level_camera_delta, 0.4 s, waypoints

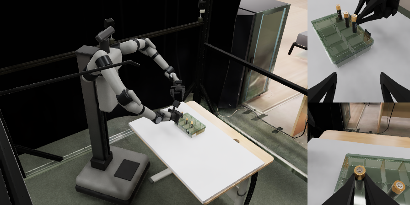R 189 1176 1577, 68 33 65, 69 0 -73, 13. L 180 1156 1739, 3 48 -88, -100 -1 -4, 59. Camera 1282, 0 56 83, 100 0 0

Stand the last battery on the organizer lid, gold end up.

R498520492499501501487 L500500500500500500501
